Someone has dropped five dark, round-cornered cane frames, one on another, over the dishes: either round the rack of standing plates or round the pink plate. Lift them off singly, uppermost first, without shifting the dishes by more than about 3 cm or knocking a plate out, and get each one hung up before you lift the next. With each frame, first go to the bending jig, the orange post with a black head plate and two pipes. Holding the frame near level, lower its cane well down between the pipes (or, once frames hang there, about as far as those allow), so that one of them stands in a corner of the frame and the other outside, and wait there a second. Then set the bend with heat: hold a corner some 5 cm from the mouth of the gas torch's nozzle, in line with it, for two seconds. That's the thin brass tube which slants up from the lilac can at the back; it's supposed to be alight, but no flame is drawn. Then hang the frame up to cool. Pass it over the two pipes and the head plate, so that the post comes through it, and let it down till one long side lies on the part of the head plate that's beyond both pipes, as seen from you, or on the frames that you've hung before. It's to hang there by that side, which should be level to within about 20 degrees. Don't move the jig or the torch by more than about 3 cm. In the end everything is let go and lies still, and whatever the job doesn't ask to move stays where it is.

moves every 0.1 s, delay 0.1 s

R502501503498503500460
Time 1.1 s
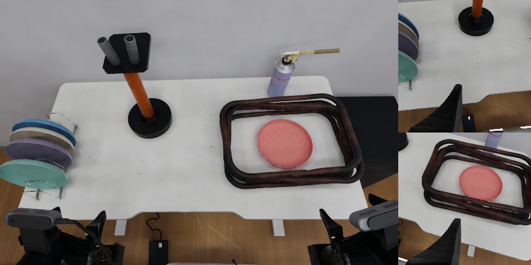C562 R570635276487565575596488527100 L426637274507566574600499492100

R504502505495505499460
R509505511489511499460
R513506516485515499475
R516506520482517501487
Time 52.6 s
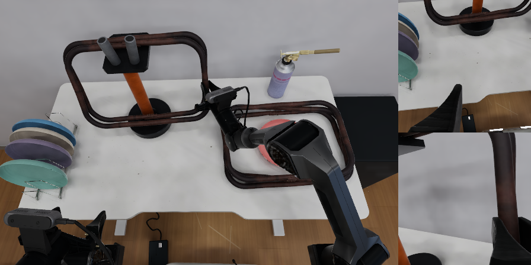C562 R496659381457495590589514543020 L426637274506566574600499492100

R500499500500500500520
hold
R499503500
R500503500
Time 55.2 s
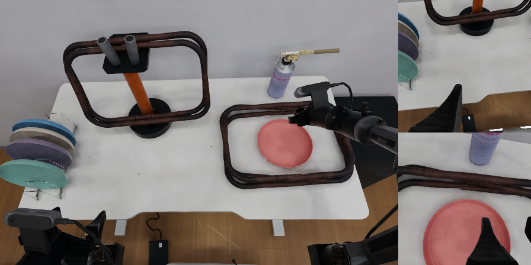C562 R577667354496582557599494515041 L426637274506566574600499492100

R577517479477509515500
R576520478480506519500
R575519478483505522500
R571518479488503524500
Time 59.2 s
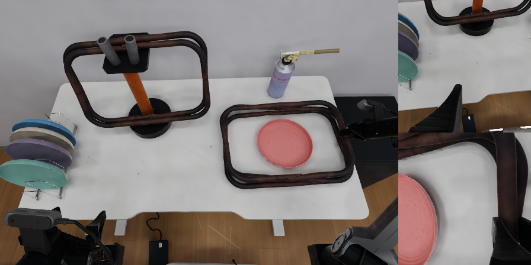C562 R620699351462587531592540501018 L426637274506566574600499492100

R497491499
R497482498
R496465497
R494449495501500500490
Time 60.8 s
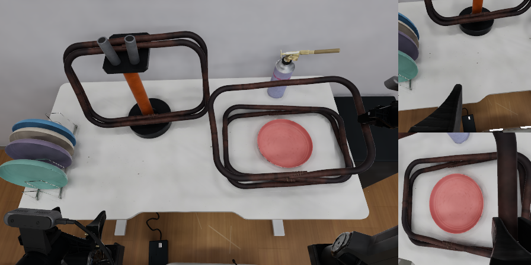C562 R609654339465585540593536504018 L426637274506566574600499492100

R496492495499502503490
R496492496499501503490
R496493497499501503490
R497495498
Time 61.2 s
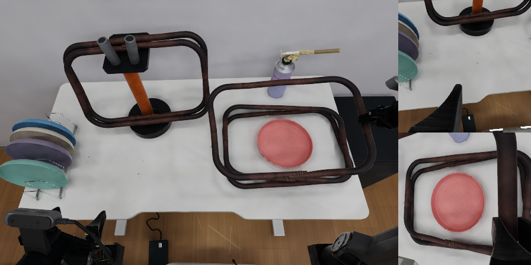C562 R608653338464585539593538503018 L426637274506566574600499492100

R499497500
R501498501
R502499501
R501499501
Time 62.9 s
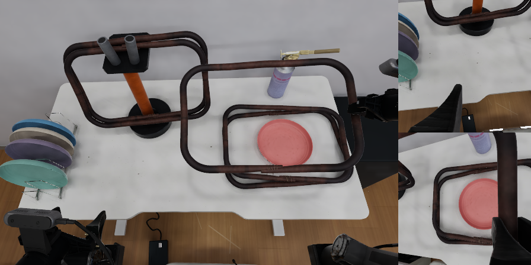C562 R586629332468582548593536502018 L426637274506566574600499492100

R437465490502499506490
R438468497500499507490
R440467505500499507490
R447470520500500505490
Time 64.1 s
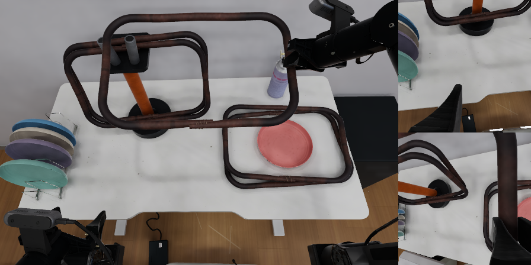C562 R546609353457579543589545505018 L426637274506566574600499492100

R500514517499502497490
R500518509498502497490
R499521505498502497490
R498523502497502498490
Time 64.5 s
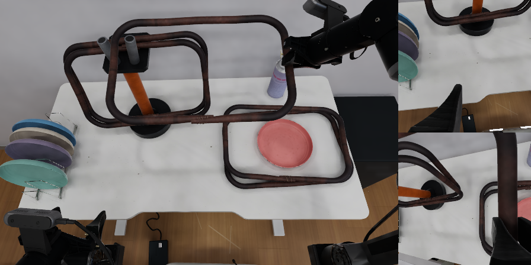C562 R547613357460583540591542503018 L426637274506566574600499492100

R498525502498502498490
R498518505
R498512507502502500490
R498505509503502500490
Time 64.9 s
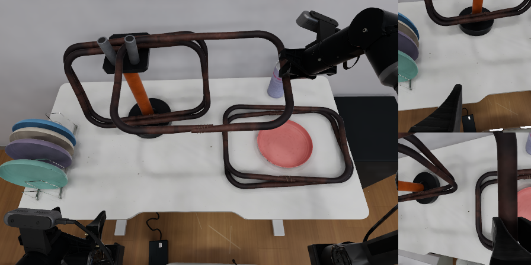C562 R547620354462586535591540500018 L426637274506566574600499492100

R498501509504501500490
R498500509504501500490
R498501509504501500490
R499500509504501500490
R498500509504501500490
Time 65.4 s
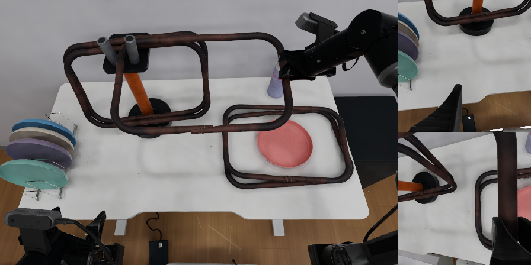C562 R547621354462586535591540499018 L426637274506566574600499492100

R499500508504501500490
R499501505
R500502503
hold
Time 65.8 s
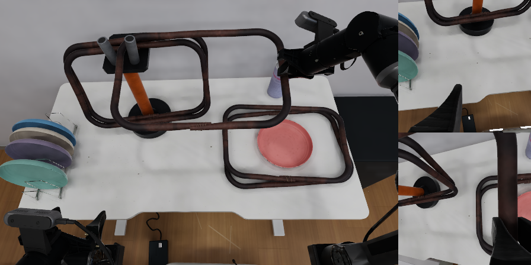C562 R547621356462585538591541500018 L426637274506566574600499492100

hold
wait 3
R500495501
R500491502501500500490
R500480504503500501490
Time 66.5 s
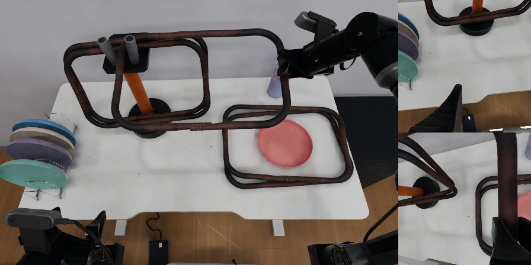C562 R547621357463585538592540500018 L426637274506566574600499492100

R500470505505500502490
R500465504506500503490
R499465502507499505490
R500472491506500505490
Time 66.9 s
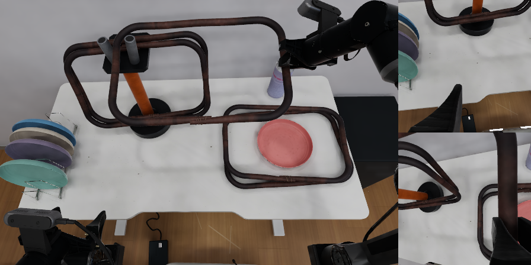C562 R546614359462582543591541504018 L426637274506566574600499492100

R500476481505500505490
R500481463504500503490
R500486451504500503490
R508494451503500502490
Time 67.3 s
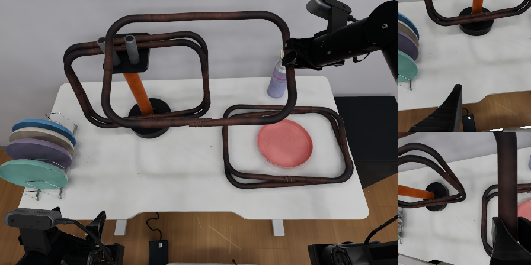C562 R547609351459579546590543506018 L426637274506566574600499492100

R514500456503500501490
R530508477503501500490
R544515494503502499490
R555520509503503499490
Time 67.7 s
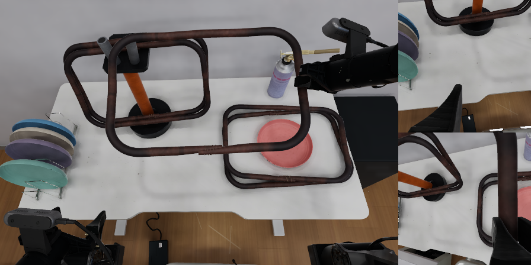C562 R553611339460579547591542507018 L426637274506566574600499492100

R560523515504502500490
R562525517504501501490
R562529518503500502490
R561530518504500503490
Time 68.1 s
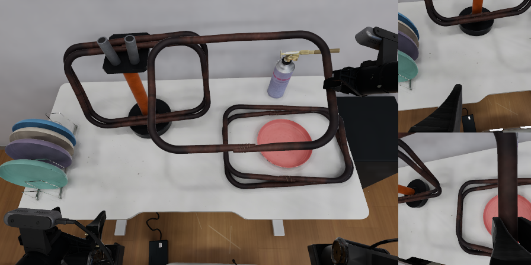C562 R574619343463578551592539507018 L426637274506566574600499492100

R560530517505499503490
R559530517508498504490
R559530517509498504490
R558528517511497505490
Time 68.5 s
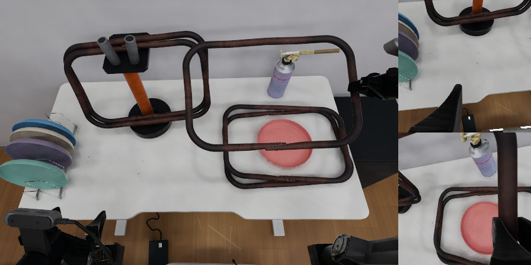C562 R595630349462574555591539510018 L426637274506566574600499492100

R557526518513497505490
R546524519512497505490
R532523519511496506490
R511520517507496507490
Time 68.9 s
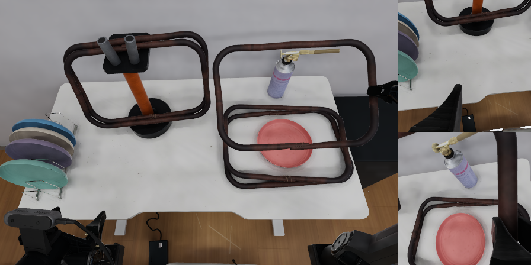C562 R614642355461567563591539515018 L426637274506566574600499492100

R498518516504497508490
R492510511502498507490
R490504509501498507490
R490498505501498506490
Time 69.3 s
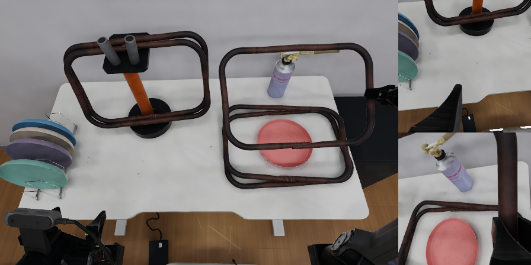C562 R617650360458564564590541518018 L426637274506566574600499492100

R491495502501498505490
R492494501501498505490
R493494500501499505490
R493493500501499505490
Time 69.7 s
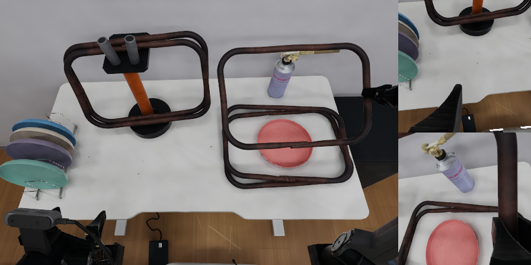C562 R616651361458564564589541519018 L426637274506566574600499492100

R493493500501498505490
R493494499500498505490
R494496499500498504490
R496498498500499503490
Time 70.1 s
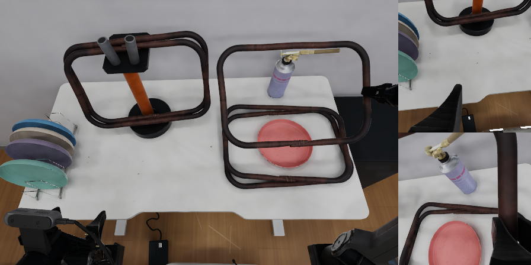C562 R615649361456562565588543520018 L426637274506566574600499492100

R498499499
hold
hold
hold
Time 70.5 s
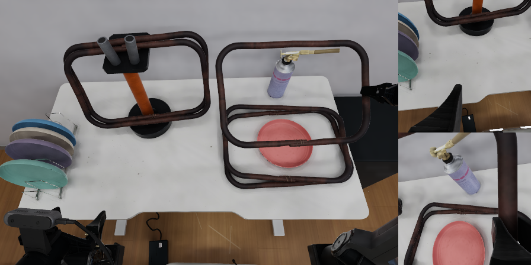C562 R615649361454561564587544520018 L426637274506566574600499492100

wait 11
R492497497
R484494494
R466486487501499498490
R451477483502499496490
R438472479504499495490
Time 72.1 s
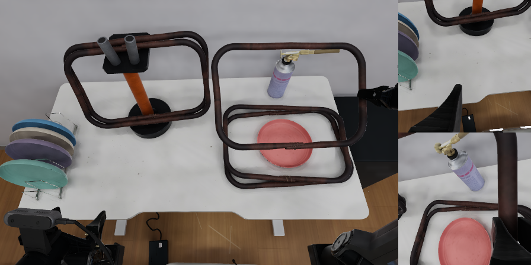C562 R609647357454562564587545519018 L426637274506566574600499492100

R434470477505499495490
R434472475505500495490
R434473474505501495490
R435475474505502495490
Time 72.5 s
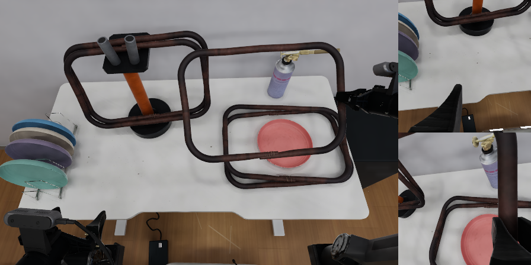C562 R586638349455561565588541523018 L426637274506566574600499492100

R435477474506503495490
R436479476507503496490
R437482478508504497490
R440485487510504498490
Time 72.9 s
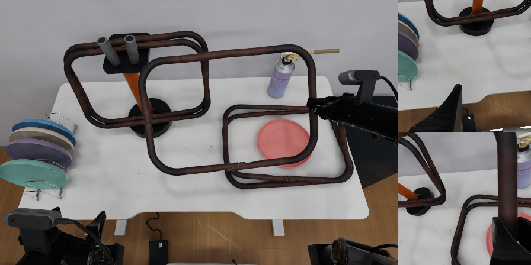C562 R562631339456559568589536526018 L426637274506566574600499492100

R443486496511505498490
R446486510513506498490
R447483520515508500490
R445482526516508501490
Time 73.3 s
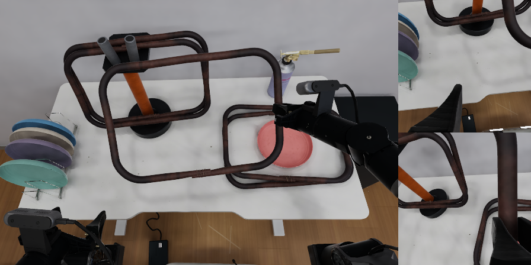C562 R540629336456553572589534529018 L426637274506566574600499492100

R444481530517508503490
R443476534519507505490
R442472536522505506490
R446470541521504506490
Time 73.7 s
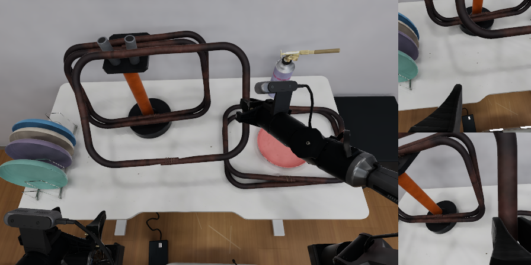C562 R520630342459546579590533528018 L426637274506566574600499492100

R450469545520503507490
R458470551519503507490
R465471555518502507490
R471476553518502505490
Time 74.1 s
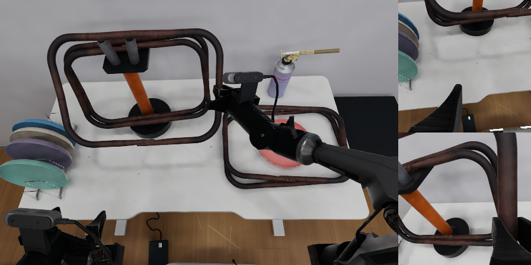C562 R504631355458536583589534530018 L426637274506566574600499492100

R476481549517501504490
R486492538517502502490
R491501528517502501490
R495507518518502500490
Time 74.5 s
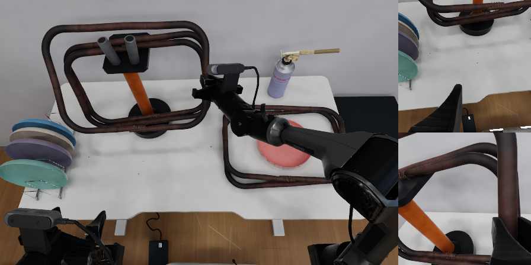C562 R496637367457531585589533533018 L426637274506566574600499492100

R495509513519501500490
R497506509519501500490
R497505507519501500490
R497500507519500501490
